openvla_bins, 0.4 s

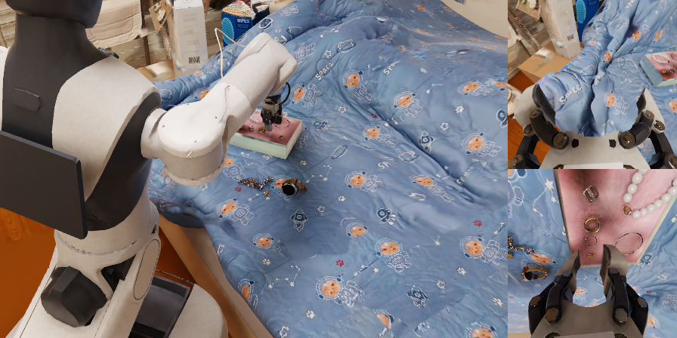R 55 -137 1557, 1 67 74, 36 -69 62, 30. L -376 -265 1516, 52 -37 77, 85 33 -41, 126. Camera 1041, 0 -74 -67

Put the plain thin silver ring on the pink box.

124 106 104 134 133 174 154 128 128 128 128 128 128 255
